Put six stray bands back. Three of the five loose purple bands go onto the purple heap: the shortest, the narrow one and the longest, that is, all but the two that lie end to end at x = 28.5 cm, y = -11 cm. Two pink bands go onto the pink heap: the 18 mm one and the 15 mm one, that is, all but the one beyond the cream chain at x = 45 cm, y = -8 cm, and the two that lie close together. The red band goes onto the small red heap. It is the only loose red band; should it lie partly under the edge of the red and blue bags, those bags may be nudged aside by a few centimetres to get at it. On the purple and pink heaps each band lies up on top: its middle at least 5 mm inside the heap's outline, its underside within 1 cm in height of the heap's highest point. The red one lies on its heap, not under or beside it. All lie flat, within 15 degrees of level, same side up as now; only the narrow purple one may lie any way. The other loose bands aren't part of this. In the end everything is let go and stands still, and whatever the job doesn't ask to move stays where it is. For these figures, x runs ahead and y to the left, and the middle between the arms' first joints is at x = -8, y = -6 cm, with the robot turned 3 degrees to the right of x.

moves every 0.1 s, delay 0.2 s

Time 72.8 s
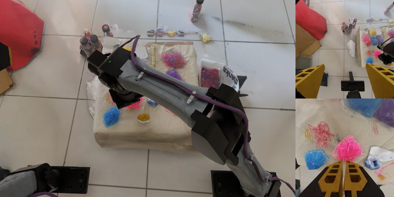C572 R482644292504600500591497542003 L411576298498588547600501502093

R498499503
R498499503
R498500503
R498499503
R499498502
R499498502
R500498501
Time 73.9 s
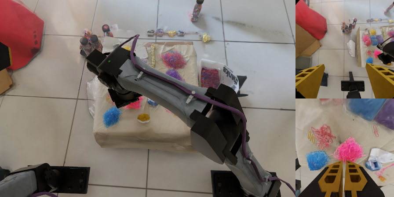C572 R481644292503600501591497542003 L411576298498588547600501502093

R501500500500500499520
R504491499500501499515
R508482497501501499500
R513468495502502499500
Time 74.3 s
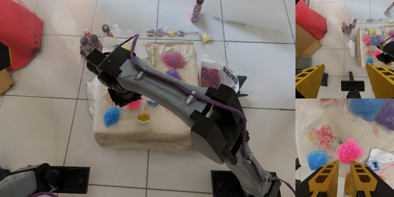C572 R481644293502600501591497542022 L411576298498588547600501502093

R518454492503503499500
R524435490504505501500
R528420489505506502500
R525435490504506501500
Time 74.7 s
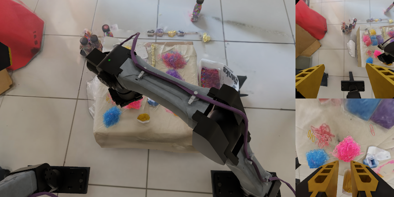C572 R483639292503600503591496542022 L411576298498588547600501502093

R535448492503506500500
R544459495503507499500
R554468498503507499500
R558470503504507500500
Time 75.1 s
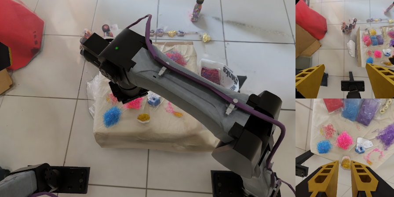C572 R488624290501600507591496540022 L411576298498588547600501502093

R557475508505507502500
R551480511506505503500
R538484510507503504500
R536484510507502504500
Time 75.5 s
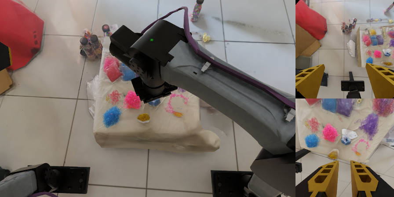C572 R506618289505600507594493534022 L411576298498588547600501502093

R538484510508502504500
R542484510507502504500
R545483511508503505500
R546483510508503505500
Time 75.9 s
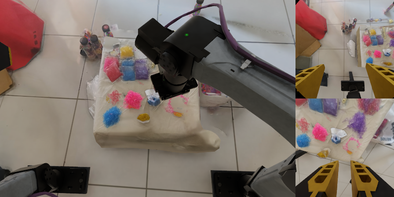C572 R518617291504599509595493531022 L411576298498588547600501502093

R544484509508502504500
R543485509508502504500
R543486508508502504500
R543487507507502504500
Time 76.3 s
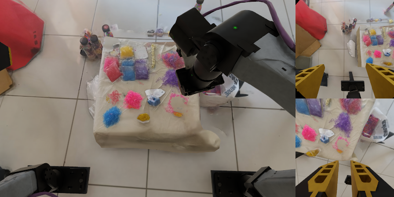C572 R532614294502599513596494527022 L411576298498588547600501502093

R543486507508501504500
R542486507508501504500
R538488505507500504500
R525490504506499504500
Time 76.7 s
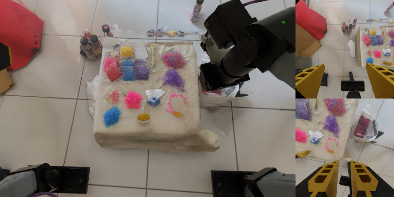C572 R546612297503599517597493523022 L411576298498588547600501502093

R519491502506499505500
R517492502505499505500
R516491501505500505500
R515490501506500505500
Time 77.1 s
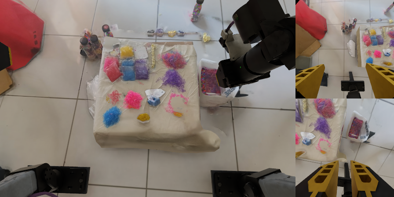C572 R555611298503598519597493522022 L411576298498588547600501502093

R511491500506500505500
R508492500505500506500
R508492500505500506500
R507493500505500505500
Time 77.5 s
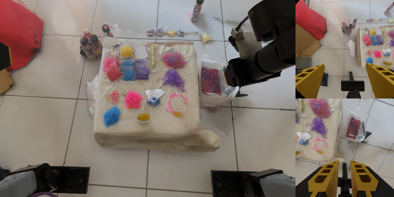C572 R560610299503598520597493521022 L411576298498588547600501502093

R507492500505500505500
R505492500505500505500
R503492500505500505500
R500492499505500505500
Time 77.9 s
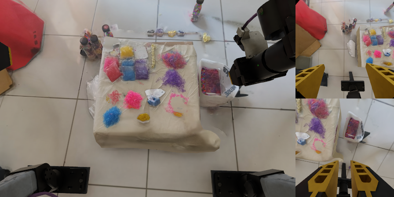C572 R563610299502598520597493521022 L411576298498588547600501502093

R498492499505500505500
R498492499505501505500
R499492499505501505500
R499493499505501504500
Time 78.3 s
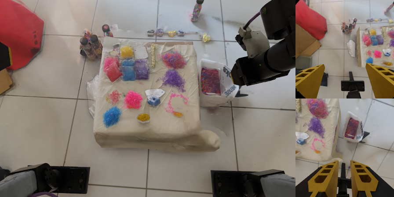C572 R563610299502598520597494522022 L411576298498588547600501502093

R499497500503500503500
hold
R499502502
hold
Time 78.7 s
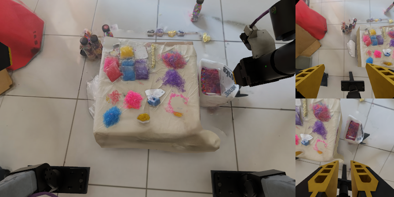C572 R563608299498597525598497521022 L411576298498588547600501502093

hold
hold
hold
hold
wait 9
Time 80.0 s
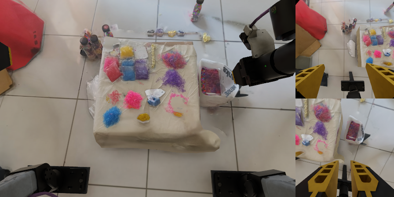C572 R563608299498597525598497521022 L411576298498588547600501502093

hold
hold
hold
hold
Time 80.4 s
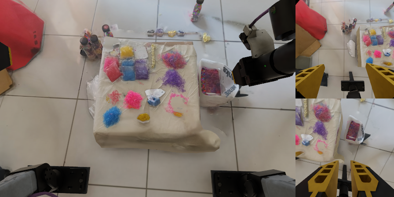C572 R563608299498597524598497521022 L411576298498588547600501502093

done
